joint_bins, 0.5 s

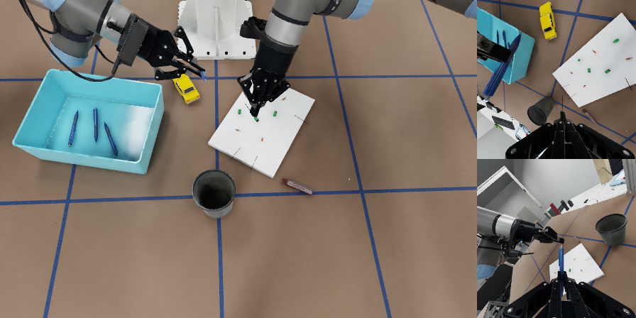R joints 25 -72 104 -17 101 60, 361 -47 228, 21 84 -49, 55 -52 -65, 9. L joints -29 -122 -111 -102 -93 88, 456 80 198, 38 -25 -89, -23 91 -35, 0. Camera 847 -9 802, -41 7 -91, 6 100 5

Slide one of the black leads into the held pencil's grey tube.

128 128 128 128 128 128 1 134 120 129 88 150 170 1
